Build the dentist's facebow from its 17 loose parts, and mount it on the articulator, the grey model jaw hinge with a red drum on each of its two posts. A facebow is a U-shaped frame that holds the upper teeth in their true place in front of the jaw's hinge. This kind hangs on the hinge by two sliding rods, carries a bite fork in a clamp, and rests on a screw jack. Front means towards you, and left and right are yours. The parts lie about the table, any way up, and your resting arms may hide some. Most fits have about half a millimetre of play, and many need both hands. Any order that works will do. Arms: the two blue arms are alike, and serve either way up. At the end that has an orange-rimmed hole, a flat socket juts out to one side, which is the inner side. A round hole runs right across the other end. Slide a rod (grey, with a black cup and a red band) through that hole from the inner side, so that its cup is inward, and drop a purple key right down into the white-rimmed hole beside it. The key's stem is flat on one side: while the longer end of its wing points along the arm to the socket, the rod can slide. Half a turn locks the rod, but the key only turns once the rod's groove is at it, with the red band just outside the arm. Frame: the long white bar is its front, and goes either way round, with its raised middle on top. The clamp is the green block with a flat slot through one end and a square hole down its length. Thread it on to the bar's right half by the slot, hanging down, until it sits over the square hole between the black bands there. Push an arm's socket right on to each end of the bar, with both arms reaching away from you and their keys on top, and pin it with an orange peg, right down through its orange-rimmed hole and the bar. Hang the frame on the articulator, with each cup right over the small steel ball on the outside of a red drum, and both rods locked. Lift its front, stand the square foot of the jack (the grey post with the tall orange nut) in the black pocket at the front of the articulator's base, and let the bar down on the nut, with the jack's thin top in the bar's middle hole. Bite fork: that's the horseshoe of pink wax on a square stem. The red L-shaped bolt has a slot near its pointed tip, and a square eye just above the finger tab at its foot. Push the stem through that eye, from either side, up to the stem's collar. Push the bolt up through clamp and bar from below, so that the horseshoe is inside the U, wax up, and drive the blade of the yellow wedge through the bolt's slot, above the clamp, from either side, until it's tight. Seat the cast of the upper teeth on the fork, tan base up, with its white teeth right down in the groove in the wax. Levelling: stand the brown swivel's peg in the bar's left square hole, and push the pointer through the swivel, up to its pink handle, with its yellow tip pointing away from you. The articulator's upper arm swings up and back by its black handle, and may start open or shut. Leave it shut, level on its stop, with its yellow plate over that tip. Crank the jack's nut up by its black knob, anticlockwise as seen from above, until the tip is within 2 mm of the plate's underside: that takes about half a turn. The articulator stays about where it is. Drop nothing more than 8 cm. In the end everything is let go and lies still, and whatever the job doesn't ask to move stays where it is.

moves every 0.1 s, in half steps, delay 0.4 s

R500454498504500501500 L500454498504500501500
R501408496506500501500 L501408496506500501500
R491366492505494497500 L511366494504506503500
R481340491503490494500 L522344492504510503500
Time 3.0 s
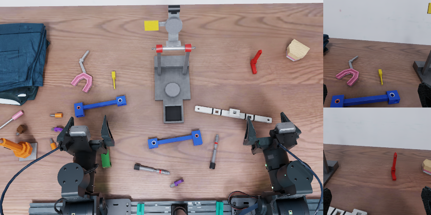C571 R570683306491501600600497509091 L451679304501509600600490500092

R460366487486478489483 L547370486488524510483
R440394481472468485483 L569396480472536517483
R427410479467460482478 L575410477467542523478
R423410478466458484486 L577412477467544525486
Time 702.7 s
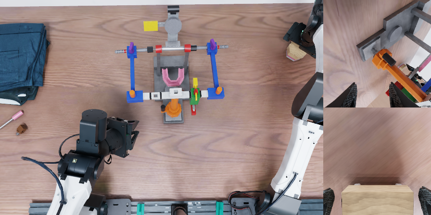C571 R624717384527589536578502437085 L481693303554564555500435576032

R499508494
R499508494
R499508494
R499508494
R499508494
R499508494
R499508494
R501506496
R500504498
hold
R500496502
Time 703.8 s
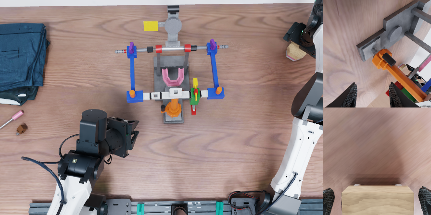C571 R624718383527590535578502437085 L481693303554564555500435576032

R502496502
R502496500
R502496502
R500496500
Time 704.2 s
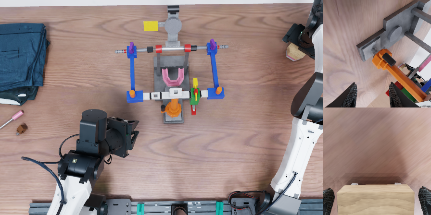C571 R624719382527590534578500437085 L481693303554564555500435576032

R502496500
R500496500
R500496500
R502496500500502498492
R500496500500502498492
R500494502500502498484
R500496500500502498484
R502494502500502498484
R502496502500502498484
R502496502502502498492
R502496502502502498492
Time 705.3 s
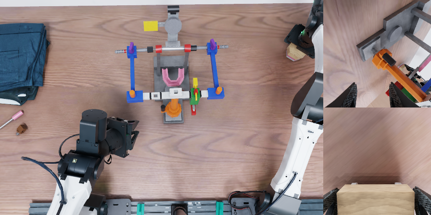C571 R624719382527590534578500437066 L481693303554564555500435576032

R500496500500502498492
hold
hold
R500496500
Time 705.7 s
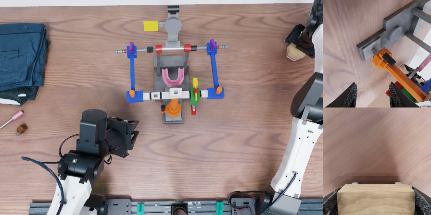C571 R624719383527590534578500437066 L481693303554564555500435576032

hold
hold
hold
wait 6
R498454489504500499490 L504478501503502505500
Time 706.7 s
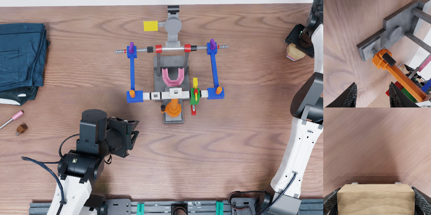C571 R624719383528590533577500437066 L481693303554564555500435576032

R494412479509500497490 L506456499506506511500
R489404474511498496490 L513414508519514520500
R485400479515496495490 L521382518534522526500
R475406479518492493490 L526376525546530537500
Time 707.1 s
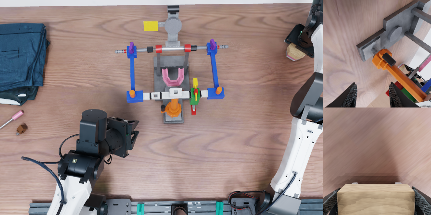C571 R624719382528590533577499436066 L481693303553565554500436577032

R465422469516488493490 L530382528551534544500
R453426457516484491490 L529400530556534551500
R448422450516480489490 L530416534559534553500
R444408441519478485490 L523466529551530554500
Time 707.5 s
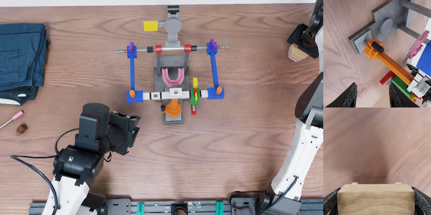C571 R621710377529589536577501437066 L484677304552564557514429569032

R441400434522476482490 L518504524545528553500
R434396427522474480490 L510528514535520543500
R426396424522472480490 L505544507525514533500
R415402430519472483490 L498540502514508523500
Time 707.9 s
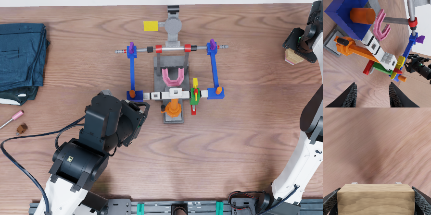C571 R613703369529585544582502443066 L491662308550558565541419541032

R408410435515472486490 L498524498507506516500
R402416446514474492490 L501510496506504509500
R400420447513476496490 L503510496503504507500
R399406453515476497490 L503510494503504505500
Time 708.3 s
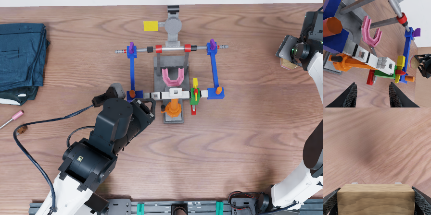C571 R600689357529577557589500454066 L493665310546555570557421525032

R397390461519476497490 L503510496
R397390461520478500490 L503510496
R399388462520480500490 L503510496
R391408472516482501490 L503510494
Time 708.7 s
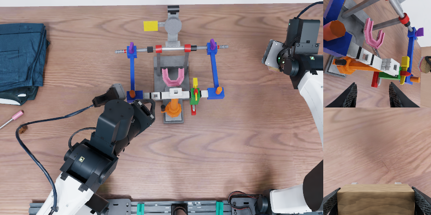C571 R582677349521573565595500469066 L492666310545555570559422523032

R387430486510484500490 L503510494
R379448496508486501490 L503510496
R375460506504488501490 L503508496
R372470510502490502490 L503508496
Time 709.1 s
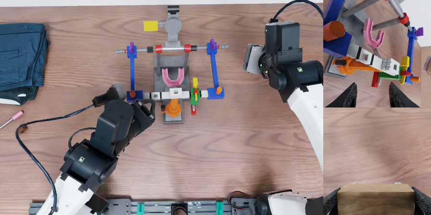C571 R563665342512570570599499484066 L492666310545555570559422522032

R372470510502490502490 L503508496
R382478513497496504490 L503508496
R389490517491500504490 L503508496
R401504519485502505490 L502506498
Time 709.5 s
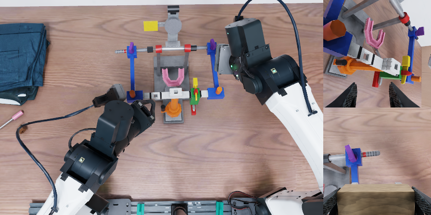C571 R540660340504570571600498496066 L492666310545555570559423522032

R405512518482504509490
R422522514482504509490
R432532514482504511490
R465572514476504508490
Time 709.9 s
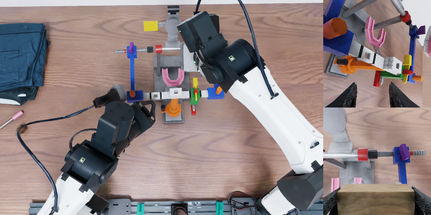C571 R520660341501576565600497502066 L493667309545555570560423521032

R491608517471506505490
R502604511473504503490
R505594505475504504490
R507558505483504503490
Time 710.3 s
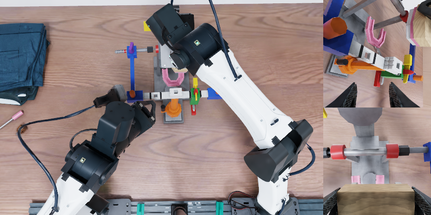C571 R510667343502583556600497500066 L493667309545555570560423521032

R505530505491504504490
R495504503497498504490 L501482504503500496500
R488492500499494504490 L501464508505500493500
R489492502499494504490 L501464508505500493500
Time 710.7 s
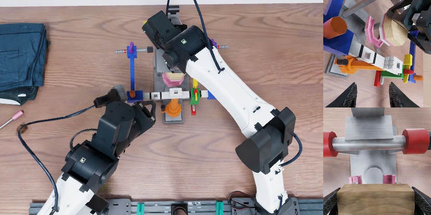C571 R509681343503589545600497500066 L493667309545555570560423521032

R495492505 L503466507505500493500
R495494505 L503466505505500495500
R497496504 L503468507505500495500
R497496504 L503466507505500495500
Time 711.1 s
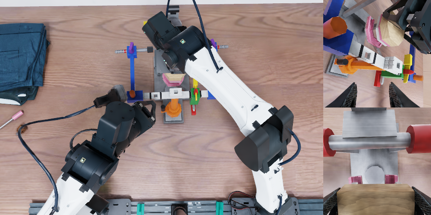C571 R508681343502589545600498500066 L493667309545555570560423521032

R497496504 L501468506505500495500
R497496504 L501470506505500495500
R497496504 L501470506503500494500
R497496504 L503470505503500494500
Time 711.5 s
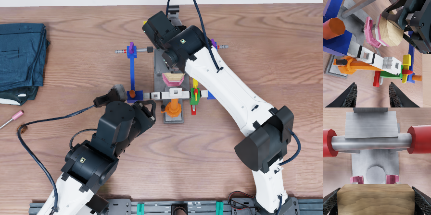C571 R508681343501589545600499500066 L493666309546555570560423521032

R497496504 L503470505505500495500
R497496504 L503472505503500494500
R499496504 L501474506503500494500
R499496506 L501474506503500494500
R499496504 L501474504503500494500
R501498504 L503474505503500494500
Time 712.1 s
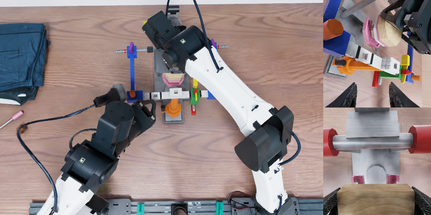C571 R508681343501589545600499500066 L493666309546554571560423521032

R501500504 L501474504503500494500
R501500504 L501474504503500494500
R501500504 L501474504503500494500
R501500504 L503474505503500494500
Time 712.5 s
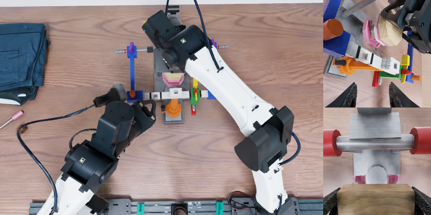C571 R508680343500589545600500501066 L493666309546554571560423521032

R501500504 L503474505503500494500
L501474504503500494500
L501474504503500494500
R509512508490502500490 L501474504503500494500
R516524515482504499490 L501474504503500494500
R516514511487504502490 L501474504503500494500
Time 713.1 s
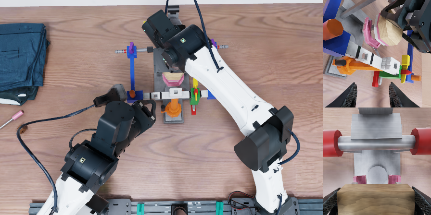C571 R507680343500589545600500501066 L493666309546554571560423521032

R515496505497504506490 L501474504503500494500
R509486497503502507490 L503474505503500494500
R507488495 L504478503
R509484494 L502486502
R509476494 L500490502
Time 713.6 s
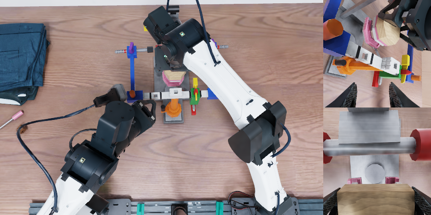C571 R509683344501592538600499500066 L493665310546554571560423520032

R497486493502498502490 L500492502
R487500494500496500490 L500492502
R489498494 L500492502
R492498497 L500492502
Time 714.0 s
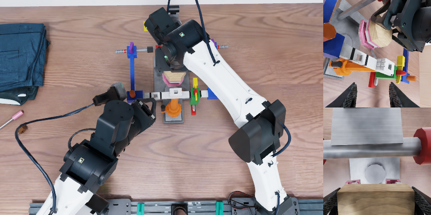C571 R509685344501593537600499500066 L493664310546553571559422519032

R494500497 L500492502
R494500497 L500492502
R494500497 L500492502
R494500497 L500494502
R494500497
R492500497
R494500497
R494500497
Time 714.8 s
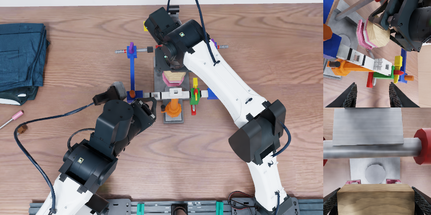C571 R508684344501593537600499500066 L493662310547552572559421518032

R496500497
R496500497
R496500497
R496500497
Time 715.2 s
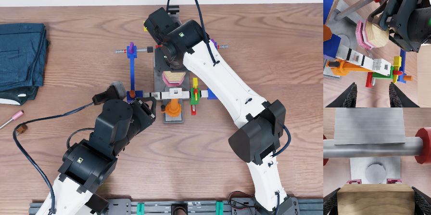C571 R508684344501593537600499501066 L493662310547552571558421519032

R496500497
R496500497
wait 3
R510484500501502504490
R520468502504504509490
R520468502504504511490
R517468497503504509490
R518468499503504509490
R518470501503504507490
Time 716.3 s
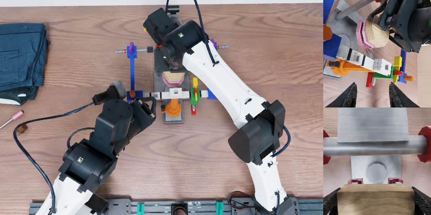C571 R507685344500593537600500501066 L493662310547552571558421519032

R520470502505504505490
R520470502505504505490
R510486502502502502490
R498500500500500500490
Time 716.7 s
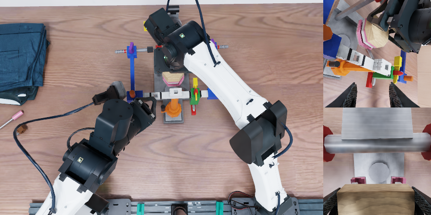C571 R507684343497593537600502502066 L493662310547552571558421519032

hold
R501498504
R503498505
R503498505
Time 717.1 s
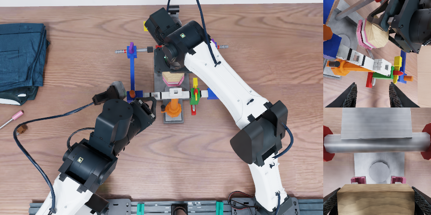C571 R507684343497593537600502502066 L493662310547552571558421519032

R503498505
R503498505
R503498505
R503498505
R503498505
R503498505
R504500503
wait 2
R504502503
R513502508498504502490
R520504512498506502490
R517504509495506503490
R517504509495506503490
R509504506
R506504501
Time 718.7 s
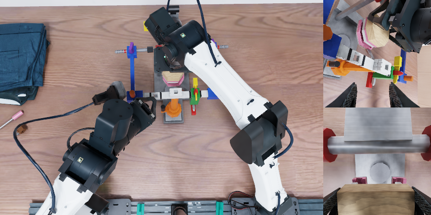C571 R507684343497593537600503501066 L493662310547552571558421519032

R506502501
R506502501
R499502496498500500490
R489502492498498500490
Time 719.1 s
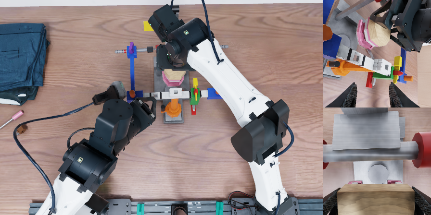C571 R508684345496593536600504500066 L493662310547552571558421519032

R491502492
R497502495
R497502495
R497502495
R497502495
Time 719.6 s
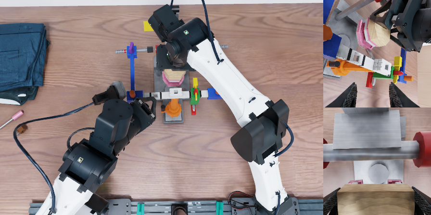C571 R508684345496593536600504500066 L493662310547552571558421519032

R497502495
R497502495
R497502495
R497502495
R497502495
R497502495
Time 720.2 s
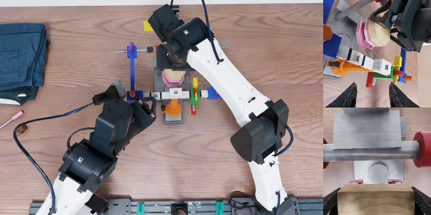C571 R508684344496593536600504500066 L493662310547552571558421519032

R497502495
R497502495
R498488489502498502490
R501474484503498505490
R501476484503498505490
R501476484503500505490
R500472488505500505490
R502470490505500505490
R502470490505500505490
R502470490505500505490
R499484496503500505490
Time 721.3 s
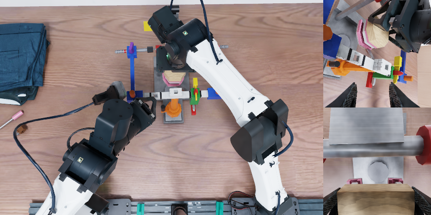C571 R508685343496594534600504500066 L493662310547552571558421519032

R496498499500500502490
R496498499
R496496499
R498496500
R498496500
R498496500
R498496500
R498496500
R498496500
R498496500
R498496500
R498496500
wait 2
R510486502504502503490
R522476504507504507490
R522480504505504507490
R521484496503504505490
R519488497
R521492498
R521490498
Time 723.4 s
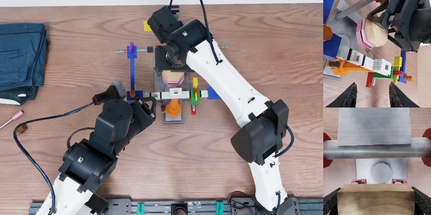C571 R507685344494593535600506501066 L493662310547552571558421519032

R520488500
R509502497498502498490
R498516498496500497490
R500516500
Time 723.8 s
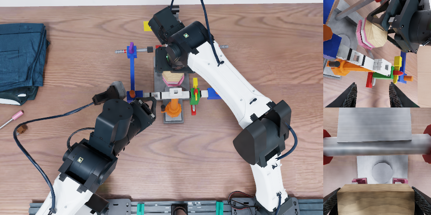C571 R507685343493593536600507501066 L493662310547552571558421519032

R504514501
R504514501
R504514501
R504514501
R504514501
R504514501
R504514501
R504512501
R504512501
R504512501
R504510501
R504510501
R504510501
R504510501
R504510501
R504510501
R504510501
R504510501
R504510501
R519512509497502493490
R536516517496506489490
R526502501499502492490
R517486487501500494490
R511502494499500494490
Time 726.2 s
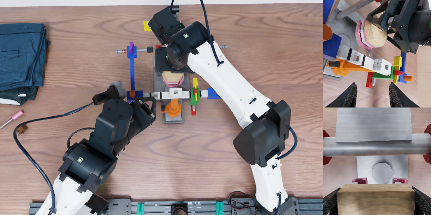C571 R507685343494593536600507500066 L493662310547552571558421519032

R506516503499500492490
R516514511499502492490
R529514517499506492490
R529498509501504496490
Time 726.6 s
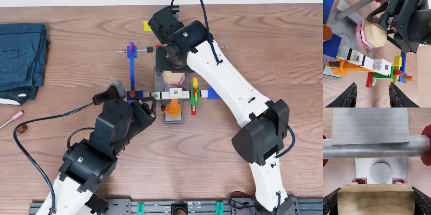C571 R508685344495593535600506500066 L493662310547552571558421519032

R531484499502504498490
R516500501501500496490
R502514502
R502514500
R504512501
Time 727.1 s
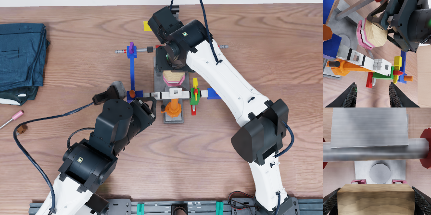C571 R508685344495593536600505500066 L493662310547552571558421519032

R506514499497500495490
R505516493494498497490
R503516494494498497490
R505516495494498497490
R505514495494498497490
R505514495494498497490
R505516495494498497490
R503514494494498497490
R503514494494498497490
R503514494
R503514494
R505514495
R503514494
R505514495
R505514495
R512508500494506499490
R519502506492512499490
R515498507494510499490
R513494506496508501490
R514480501501506504490
R517466495505504505490
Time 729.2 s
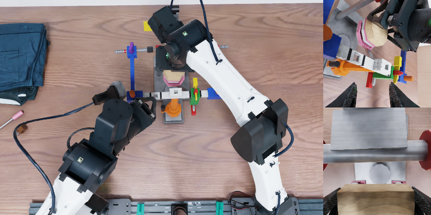C571 R508685344496594535600505498066 L493662310547552571558421519032

R518468493
R518470493
R505482493502498502490
R495498493498494498490
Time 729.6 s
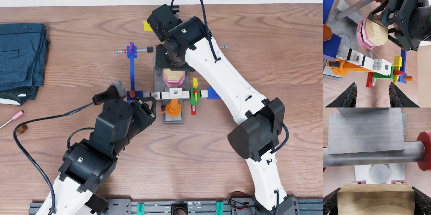C571 R508685345497594534600505496066 L493662310547552571558421519032

R495496493498494498490
R498494498
R500492498
R500492498
